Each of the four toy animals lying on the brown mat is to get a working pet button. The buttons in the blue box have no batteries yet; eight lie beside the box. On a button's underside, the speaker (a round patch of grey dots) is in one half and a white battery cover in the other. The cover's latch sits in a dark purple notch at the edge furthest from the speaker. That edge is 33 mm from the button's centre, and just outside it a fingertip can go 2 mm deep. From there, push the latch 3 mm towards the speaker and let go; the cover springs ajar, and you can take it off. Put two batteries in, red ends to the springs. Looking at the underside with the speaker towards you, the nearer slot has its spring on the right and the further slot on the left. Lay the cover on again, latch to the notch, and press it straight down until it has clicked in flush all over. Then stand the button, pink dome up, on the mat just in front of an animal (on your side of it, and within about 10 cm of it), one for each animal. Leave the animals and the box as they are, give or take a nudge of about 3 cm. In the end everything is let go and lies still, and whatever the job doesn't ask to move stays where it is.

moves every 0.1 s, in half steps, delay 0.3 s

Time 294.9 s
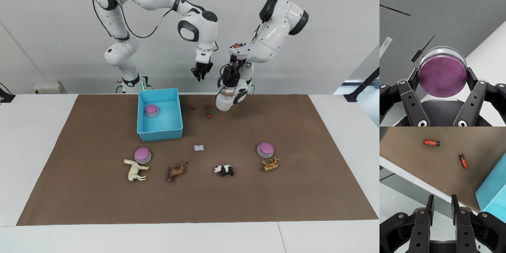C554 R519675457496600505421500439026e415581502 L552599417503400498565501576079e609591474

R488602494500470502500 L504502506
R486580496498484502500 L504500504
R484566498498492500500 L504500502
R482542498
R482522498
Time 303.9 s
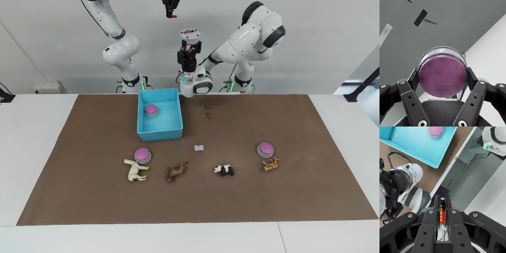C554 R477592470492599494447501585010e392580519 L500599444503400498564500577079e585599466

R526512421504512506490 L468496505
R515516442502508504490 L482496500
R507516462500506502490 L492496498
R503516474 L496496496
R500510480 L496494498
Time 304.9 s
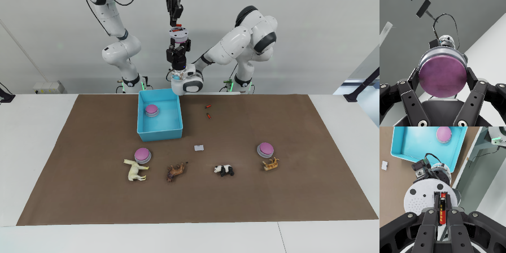C554 R483594451490599497460499591010e404579508 L489599447503400498564501577079e578603464

R494500488
R496500492
hold
hold
hold
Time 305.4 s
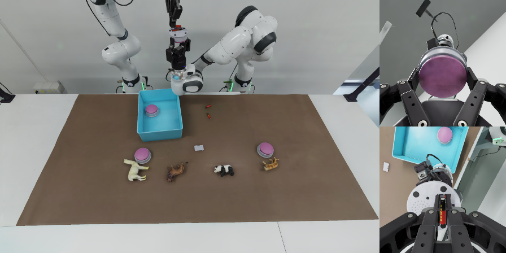C554 R483594449490599496461500592010e404579508 L489599447503400499564501577079e578603464

hold
hold
hold
hold
R500508500
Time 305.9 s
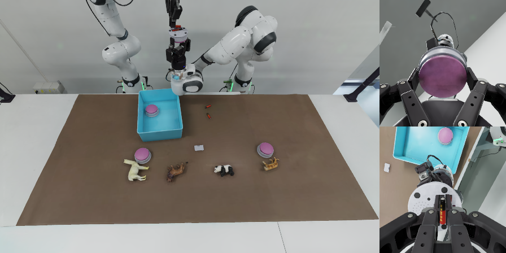C554 R483594449489599496461500592010e404579508 L489599447503400499564501577079e578603464

R500518502
R500516502
R498518504
R496516504
R496512506
R496506506
R502502508
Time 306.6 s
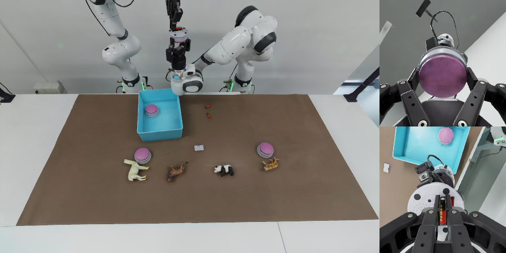C554 R483597448489599496461500592010e403579509 L489599447503400499564501577079e579603464

R508500510
R514500510
R516500510
R514500508
R512500508
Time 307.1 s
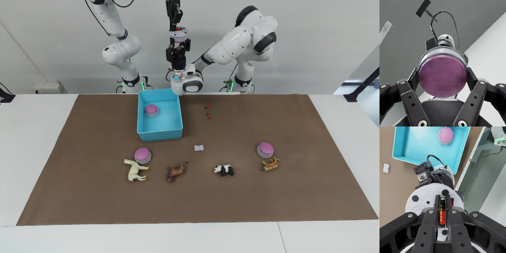C554 R483598449489599495461500592010e402579509 L489599447503400499564501577079e579603464

R510502506
R508502504
R508502504
R508502504
R508502504
R508502504
R506502504
R506502502
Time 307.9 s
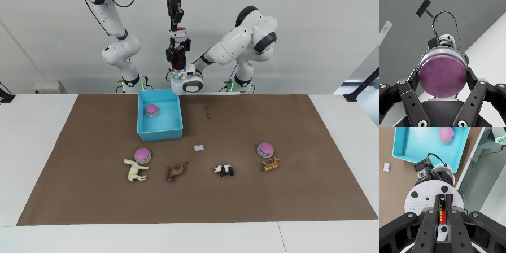C554 R484598449490599495461501592010e402579509 L489599447503400498564501577079e579603464

R504500502
R504500502
R504500502
R504500502
R504500502502500500514
R504500502502500500507
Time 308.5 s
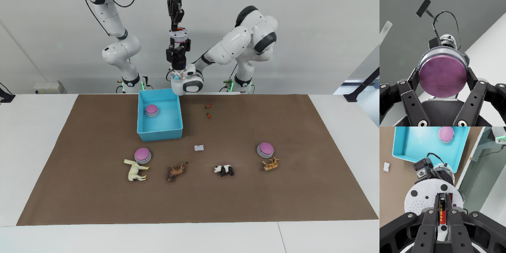C554 R485598450489599495461501592010e402579509 L489599448503400498564500577079e579603464

R504500502502500500507
hold
R496494498
R494494496
R494494498
